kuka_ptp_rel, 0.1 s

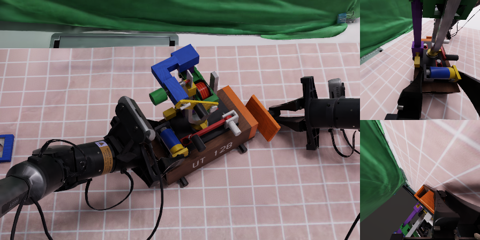R joints -9 134 -88 74 60 5, 493 -172 31, 30 80 -53, -74 -15 -65, 18. L joints -18 106 -51 70 -36 -45, 388 51 92, 47 -73 -51, -84 -54 -1, 71. Camera -1 14 861, 49 1 -87, 3 -100 0

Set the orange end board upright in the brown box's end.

R: GRIP(0.0)
L: PTP_REL {A1 -0.17, A2 0.24, A3 -0.15, A4 -0.12, A5 -0.04, A6 0.15}
L: GRIP(60.3)
